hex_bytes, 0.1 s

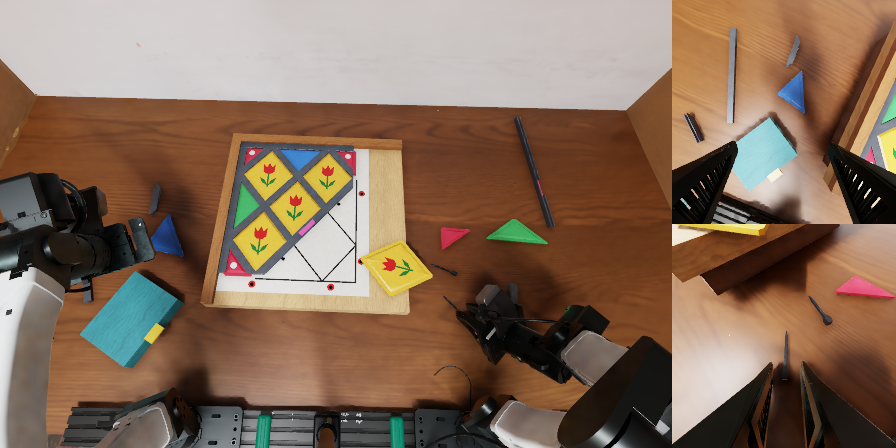R 274 734 154, -54 63 57, 73 1 68, 27. L -354 577 224, -15 91 39, 93 0 37, 91. Camera 751, 1 90 43, 100 -2 0

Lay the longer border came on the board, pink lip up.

8608287B47777F6759B27800800800800800800000
